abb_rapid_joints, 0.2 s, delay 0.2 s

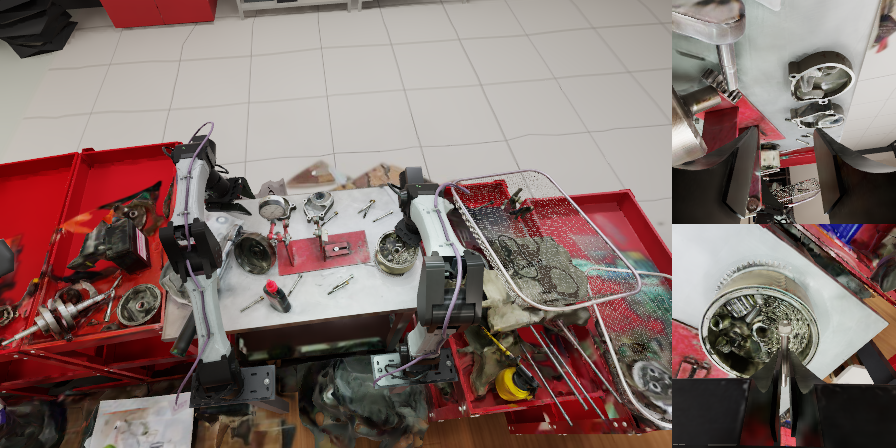R joints -4 94 73 -61 13 50, 301 -261 106, 12 -23 -97, -82 -57 3, 6. L joints 4 143 143 -88 14 -74, 477 186 110, 5 -24 -97, 97 -21 10, 50. Camera -130 -44 974, 51 -2 -86, -9 -100 -3
T_ROB_R: MoveAbsJ [-3.7,94.1,73.1,-60.6,12.9,50.4], vmax, fine, tool0;
T_ROB_R: g_MoveTo 5.6;
T_ROB_L: MoveAbsJ [3.5,142.7,142.9,-88.0,14.1,-73.7], vmax, fine, tool0;
T_ROB_L: g_MoveTo 50.1;

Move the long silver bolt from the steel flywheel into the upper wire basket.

T_ROB_R: MoveAbsJ [-3.5,92.9,73.8,-62.4,13.1,50.9], vmax, fine, tool0;
T_ROB_R: g_MoveTo 0.0;
T_ROB_L: g_MoveTo 50.5;
